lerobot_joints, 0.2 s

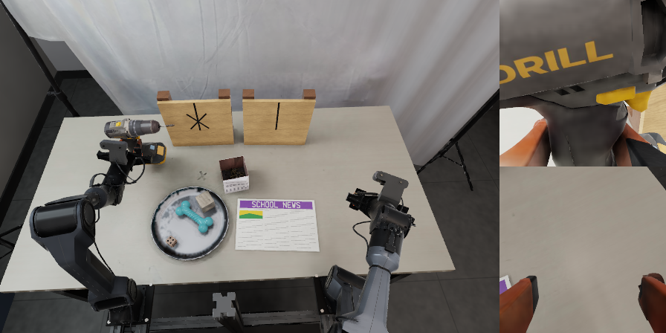R joints -36 49 -35 0 46 -1, 195 -402 203, 54 -29 -79, -47 -88 1, 80. L joints 7 104 -41 17 -46 -2, 467 327 163, 98 -5 -21, -8 -99 -13, 45. Camera -130 -45 942, 53 -2 -85, -4 -100 0
{"right_j1.pos": -35.9, "right_j2.pos": 49.1, "right_j3.pos": -35.5, "right_j4.pos": 0.3, "right_j5.pos": 46.1, "right_j6.pos": -0.7, "right_grip.pos": 80, "left_j1.pos": 7.1, "left_j2.pos": 103.9, "left_j3.pos": -40.5, "left_j4.pos": 17.0, "left_j5.pos": -46.3, "left_j6.pos": -2.4, "left_grip.pos": 46}

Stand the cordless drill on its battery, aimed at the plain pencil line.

{"right_j1.pos": -35.9, "right_j2.pos": 49.1, "right_j3.pos": -35.5, "right_j4.pos": 0.3, "right_j5.pos": 46.1, "right_j6.pos": -0.7, "right_grip.pos": 80, "left_j1.pos": -0.8, "left_j2.pos": 102.3, "left_j3.pos": -42.1, "left_j4.pos": -16.2, "left_j5.pos": -45.0, "left_j6.pos": 11.0, "left_grip.pos": 20}
